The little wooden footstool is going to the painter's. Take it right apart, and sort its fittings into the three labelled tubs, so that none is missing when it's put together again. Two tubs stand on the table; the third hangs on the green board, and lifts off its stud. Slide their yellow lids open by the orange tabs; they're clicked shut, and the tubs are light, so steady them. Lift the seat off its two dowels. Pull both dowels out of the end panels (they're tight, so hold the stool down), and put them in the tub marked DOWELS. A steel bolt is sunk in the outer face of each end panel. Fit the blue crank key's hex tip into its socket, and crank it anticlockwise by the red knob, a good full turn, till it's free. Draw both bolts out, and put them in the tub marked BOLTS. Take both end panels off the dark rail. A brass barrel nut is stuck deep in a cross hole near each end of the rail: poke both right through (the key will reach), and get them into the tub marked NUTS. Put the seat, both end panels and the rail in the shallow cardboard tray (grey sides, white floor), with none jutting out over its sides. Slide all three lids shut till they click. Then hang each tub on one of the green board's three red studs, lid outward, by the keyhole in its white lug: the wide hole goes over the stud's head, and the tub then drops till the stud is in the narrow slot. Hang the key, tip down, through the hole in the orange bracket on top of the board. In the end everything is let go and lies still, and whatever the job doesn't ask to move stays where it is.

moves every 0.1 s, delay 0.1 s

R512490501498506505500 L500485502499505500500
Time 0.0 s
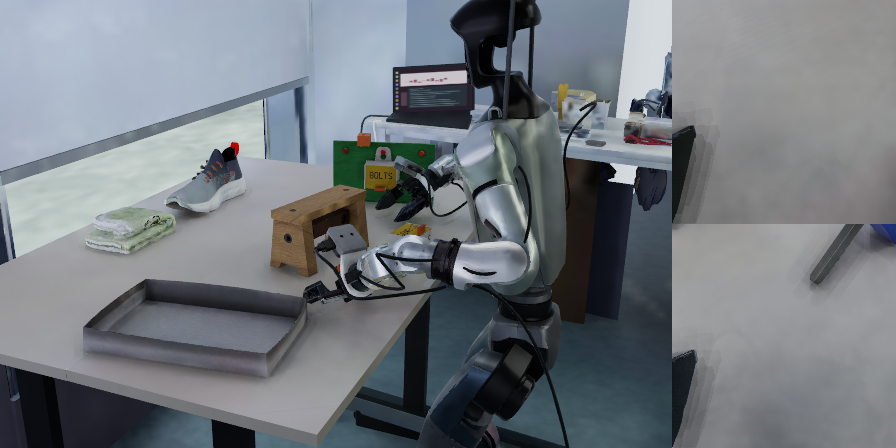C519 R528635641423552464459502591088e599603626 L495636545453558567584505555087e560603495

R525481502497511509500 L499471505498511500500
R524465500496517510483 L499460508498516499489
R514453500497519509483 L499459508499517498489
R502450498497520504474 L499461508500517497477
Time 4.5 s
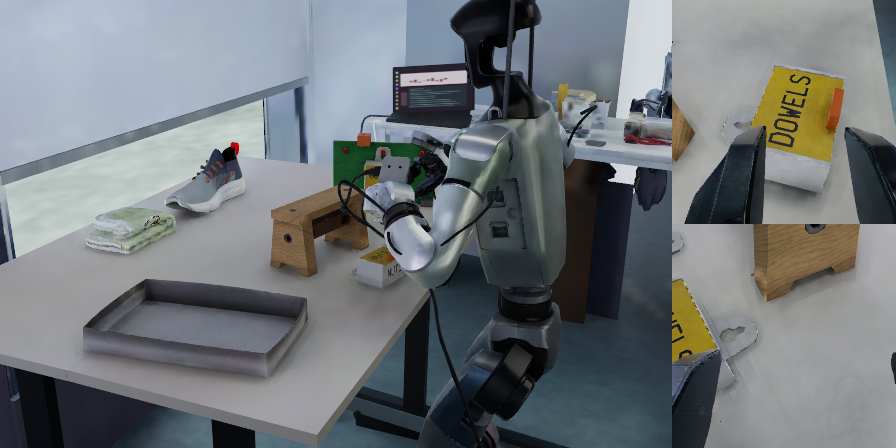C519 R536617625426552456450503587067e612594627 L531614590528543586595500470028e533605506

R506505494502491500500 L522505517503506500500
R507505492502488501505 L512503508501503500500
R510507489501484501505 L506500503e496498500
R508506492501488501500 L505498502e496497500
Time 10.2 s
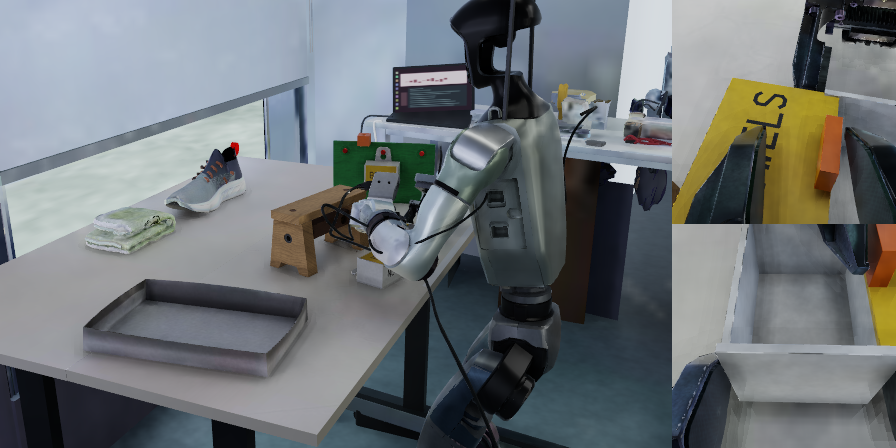C519 R541635605456549425413499550056e604600627 L530626608535540585592500462028e528610523

R502500499 L496497501
R502500499 L496498501
R502500499 L497498501
R503501499 L497498501
R503501498 L497499501
R502500498 L497499501
R503500498 L498499501
R503500498 L498499500
R503501498 L498499501
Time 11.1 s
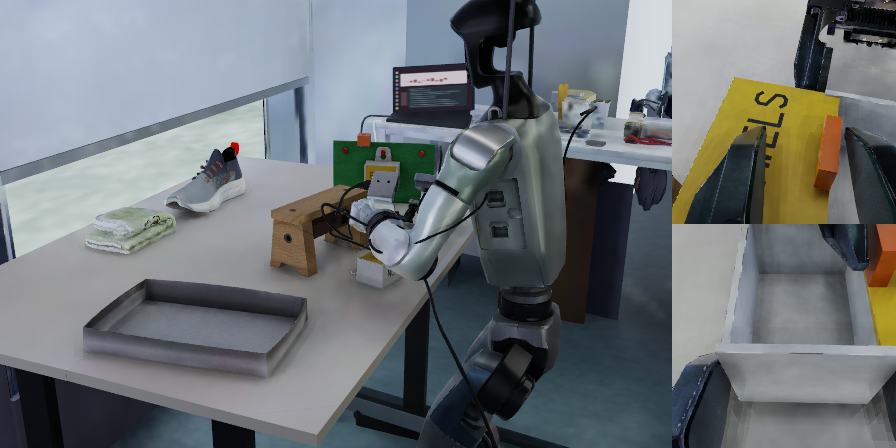C519 R541635605456549425414499551056e604600627 L529625609535540585593500462028e528609523

R503501498 L498499501
R503501498 L498499501
R503501498 L498499501
R503501498 L498499500
R503501498 L503497497
R503501498 L510495493
R503501498500499499524 L509496494
R501500499500499500524 L508498497
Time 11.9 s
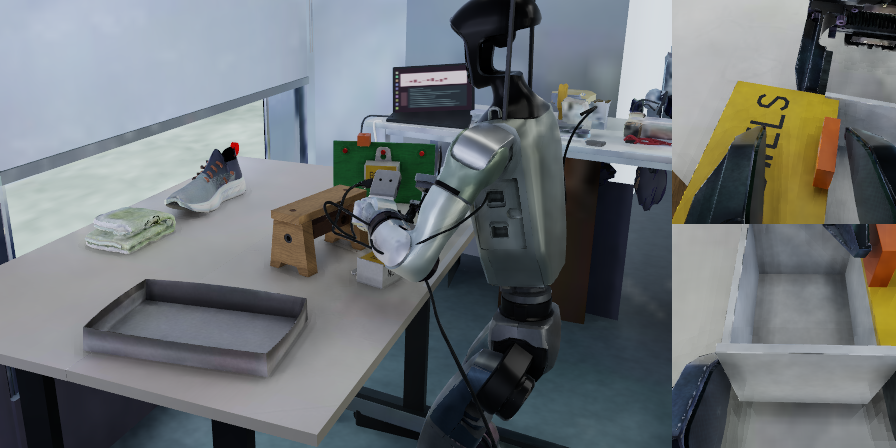C519 R542635605457549424413500549058e604600626 L529624608532540586593502465028e528609522

R498499501500501501520 L508502498499503499500
R494497504501502502500 L512505497498505498500
R494497503501502502500 L512505497498505497500
R495497502 L512506497498505497500
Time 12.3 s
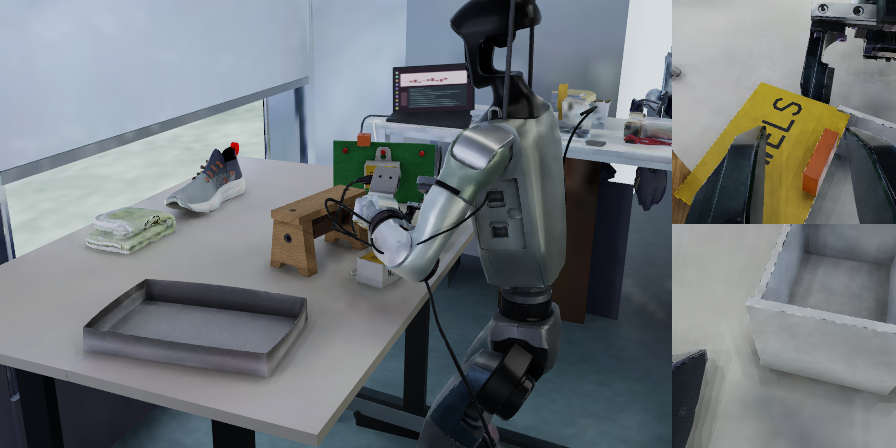C519 R543636604459550424412502548079e605600626 L528622608529539587594504467028e528609521

R497498502 L510505497498503498500
R503497509 L506496496
R508496517 L503486495
R513489524 L499476491
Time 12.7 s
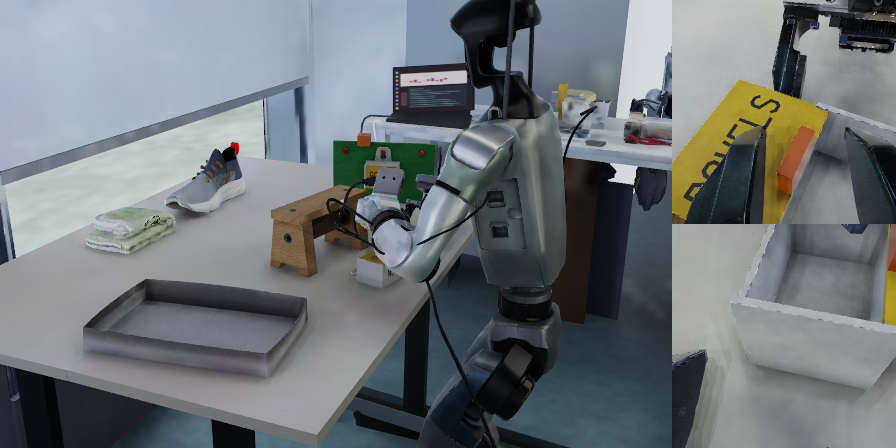C519 R543635606458551425413500549079e605599627 L531622607532540586593503464028e528609521

R516483526 L495470488
R512484521500508500500 L492466486496498501500
R506488514500515499500 L489464486492495504500
R501492506500513499500e515486500 L492475490493496503500
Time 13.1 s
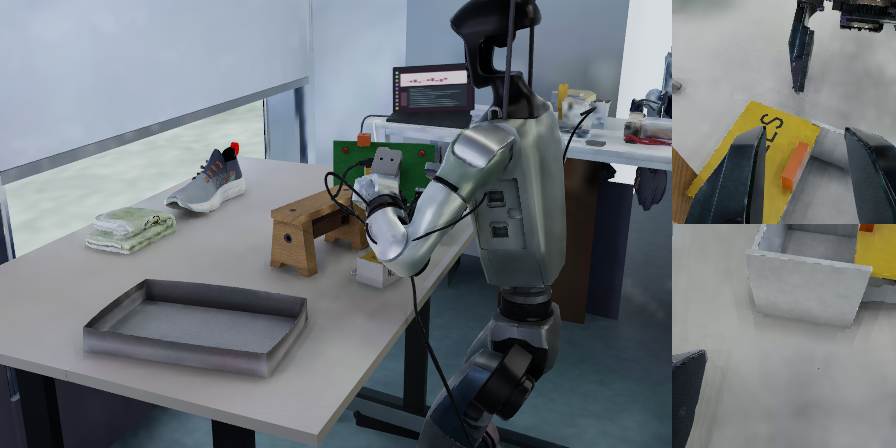C519 R548632614455552427415501553079e608595628 L529612603531542585594503465028e524605520

R495493506500512500500e509488501 L485481493492495503500
R494495507500513500500 L475480496491493503500
R495497507499514498500 L468476498490492505500
R492496509500515498494 L465479498490491504506
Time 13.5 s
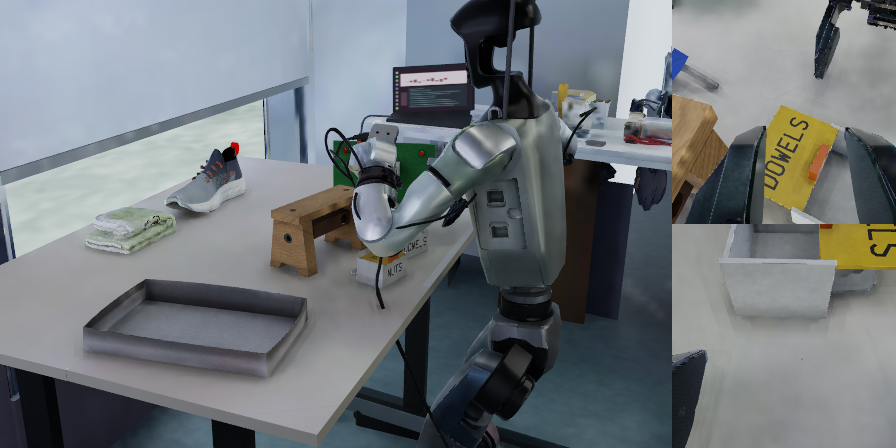C519 R547630616445553436425502566079e613591628 L523602602523551583595507469028e517598524

R490496510500515498494 L463480499490491503506
R490496510500515498500 L462479501490491503500
R494497507500510498500 L473488500493494501500
R493498507500510498493 L473488500493494501500
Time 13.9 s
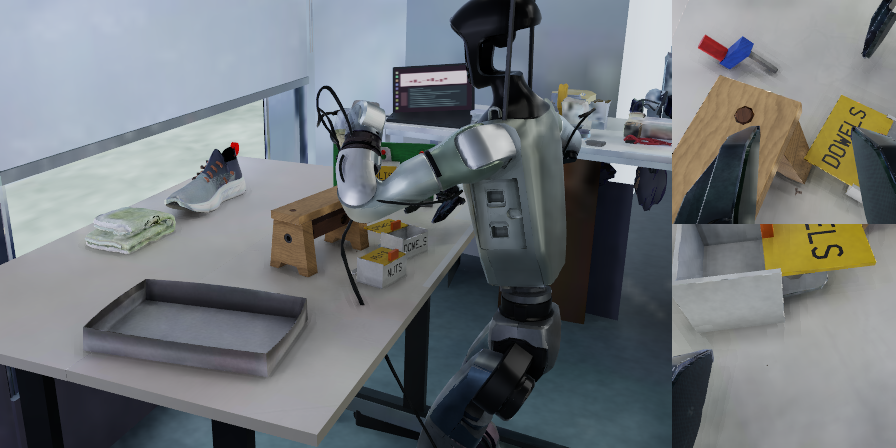C519 R544628619436554446437503578074e615589628 L512594602513561578596511476033e510586529

R490499508500512498493 L469483500492493503500
R488499510500514497500 L461474502492491506500
R492498507500510498500 L472485500494492503500
R488498509500513498492 L483495499497495501500e499484498
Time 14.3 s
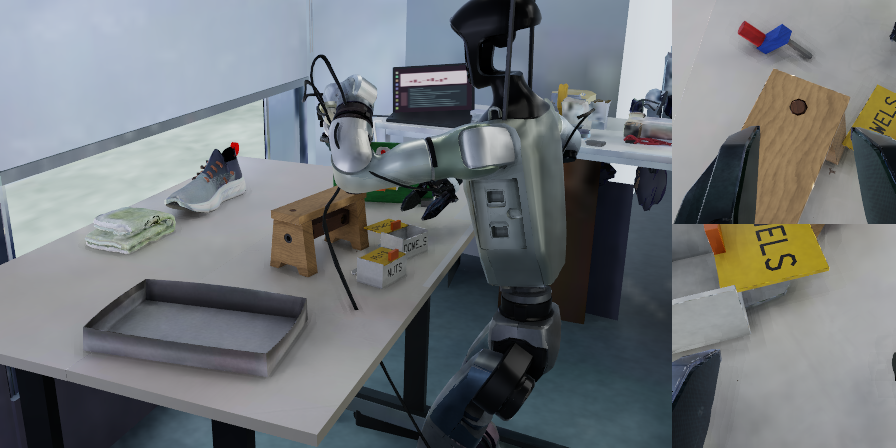C519 R540628622430556456448504586068e614589628 L503588603506568573597513480033e507575532

R483497513501518497492 L491499499499497500500e500492495
R478497515500521496489 L496497500
R478498515500522495493 L497497501
R478500515500522495490 L496495500
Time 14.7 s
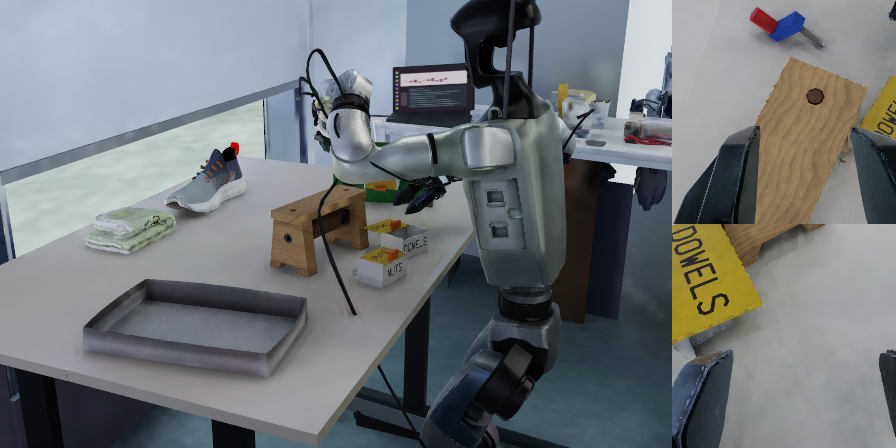C519 R534626626424558470465503593058e612590629 L501588602504571571597513481033e507572531

R479502514499522494493 L496495500
R480503514499522494489 L497496500
R480503513499522493492 L498498500
R481504513500522493495
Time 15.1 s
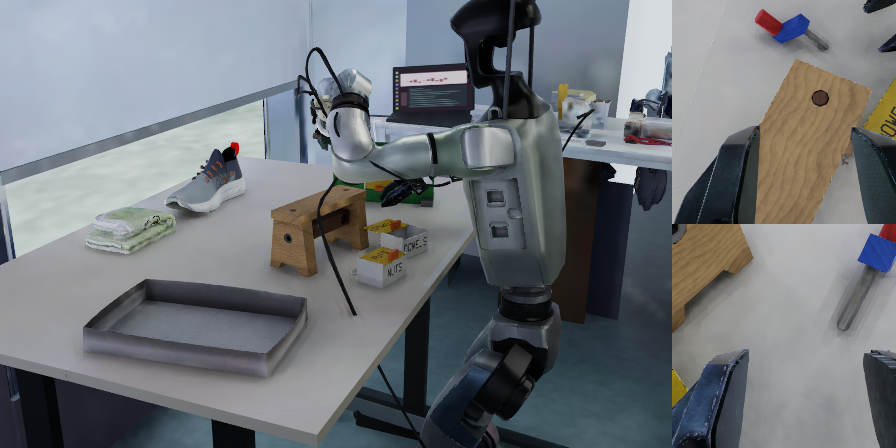C519 R523624632421561493495504600043e602596630 L500587602504570571598513482033e507572531

R481504513500523492500
R490506509500515494500
R492505508500512494500 Le500495496
R490504509501513495500 Le500495496
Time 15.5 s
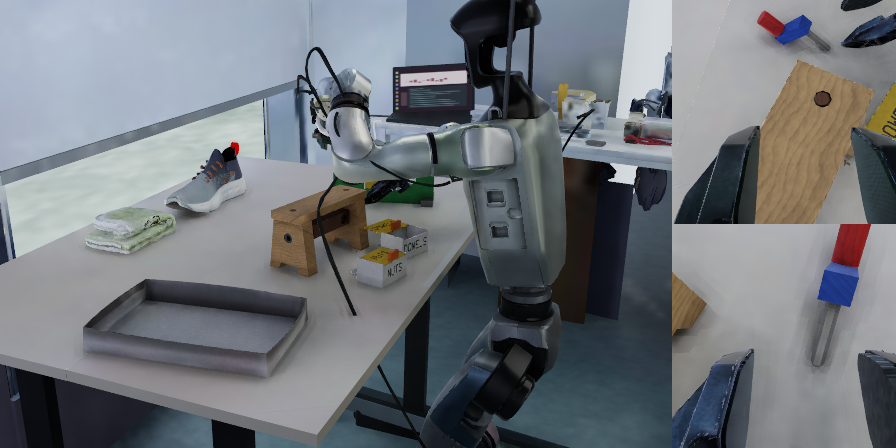C519 R517624635425565511518503598041e590602629 L499587602503570572598514483033e507571531

R486501507500513497500e472510490 L502502500
R493503505500508497500 L502503501
R495502506501507497500
R494500507502507498500
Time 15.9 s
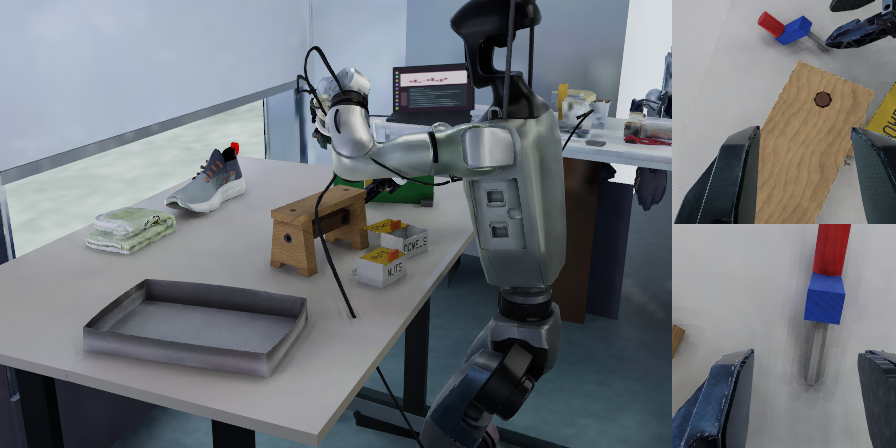C519 R513625637430568520531503595041e583604626 L499587602503570572598514483033e507570530

R491499504501507499500
R492499504501507499500
R491499503500507499500
R492499503500506499500
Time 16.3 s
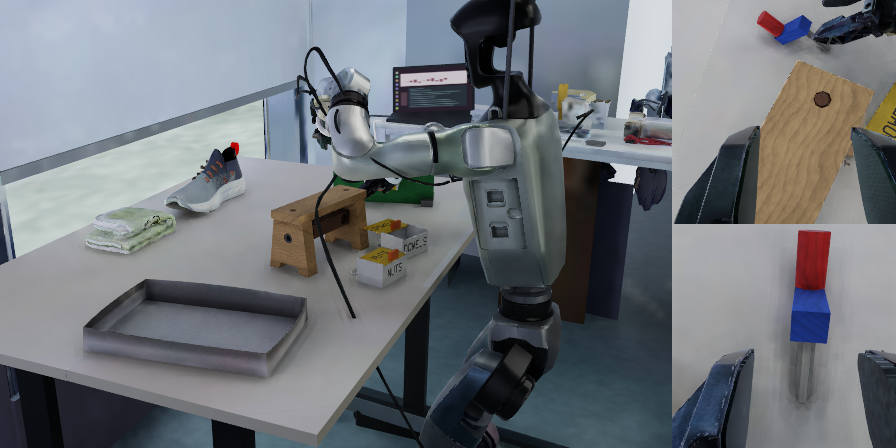C519 R511625638433569526538502592041e579605625 L500587602503570571598513483033e507570530

R494500502500504499500
R496499500 Le500495496
R497499499 Le500495496
R497498498
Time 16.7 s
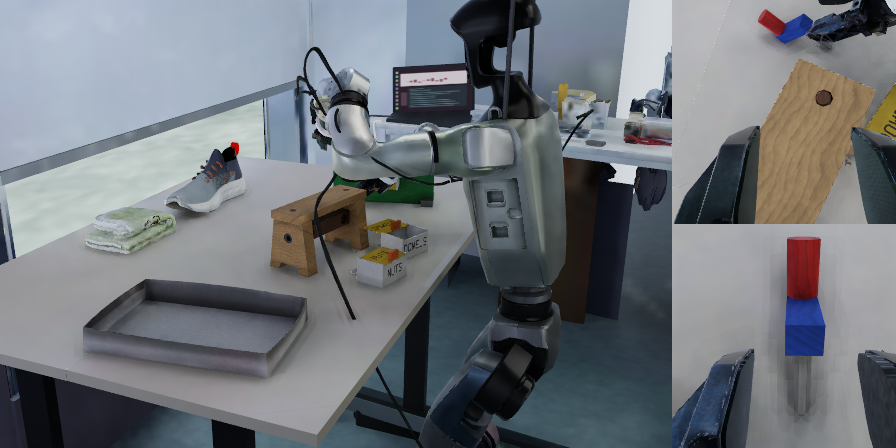C519 R509626640436570530544501590041e576605624 L499587602503570571598514483033e507570530

R497498498
R497498498
R498498499
R499499499
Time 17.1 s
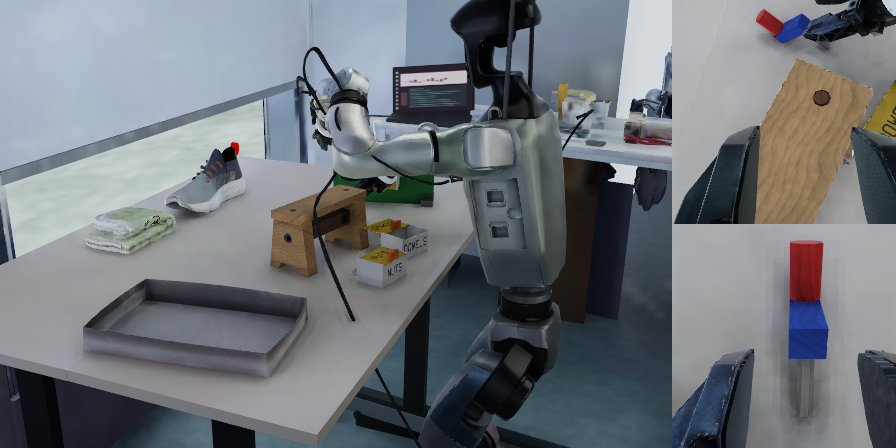C519 R509625639435570530544502590041e576605623 L500588602503570571598513482033e507569529

hold
hold
hold
R495506502
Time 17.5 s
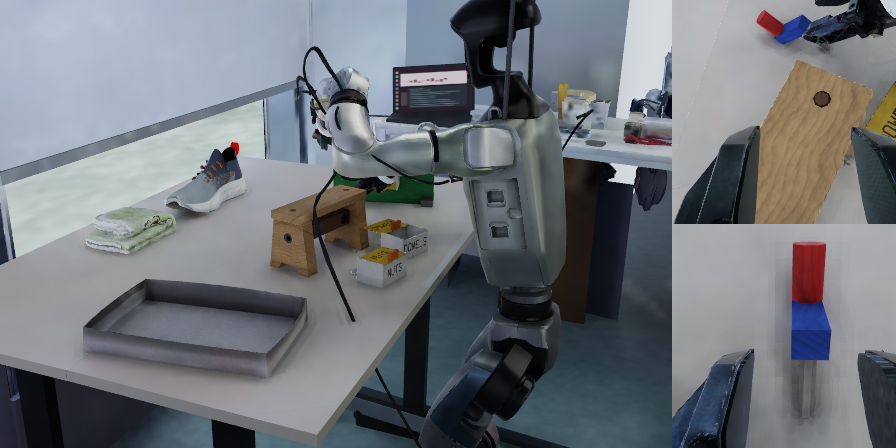C519 R508625639435570530543501590041e575605623 L500587602503570571598513482033e507569529

R492511505501501500500
R490515509
R490516511
R490514510
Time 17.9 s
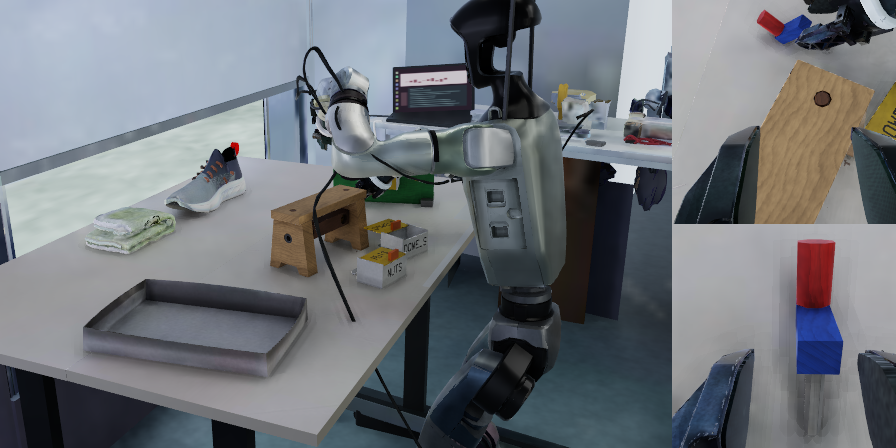C519 R506629640435570530543501590041e575605623 L500587602503570571598513483033e507569529

R491511509
R494506507
R498502504
R499500502501501501460
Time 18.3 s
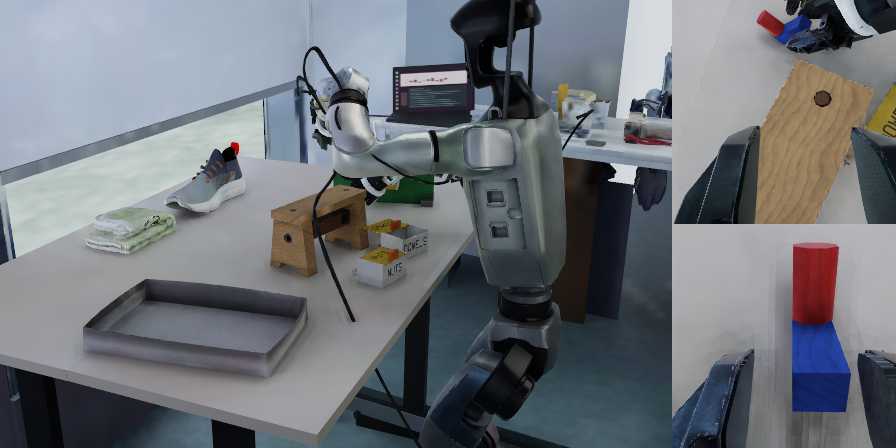C519 R503633642436570531544501590041e573604624 L500587602503570571598513483033e507569529

R500499502501501501460
R500499502500501501475
R500499501500501500483
R500499502500501500483
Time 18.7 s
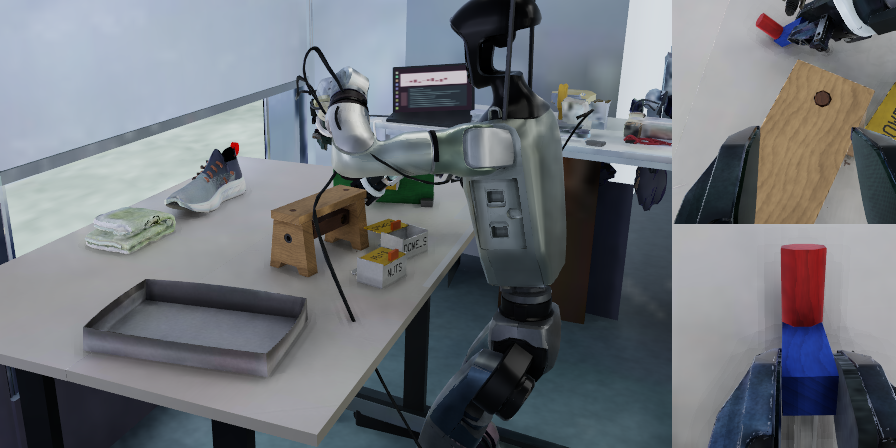C519 R503633642436570531544501590018e573604624 L500587602503570571598513483033e507569529

R500499501500501500483
R500489501
R500479501
R500471498507495502490
R500468498513491503490
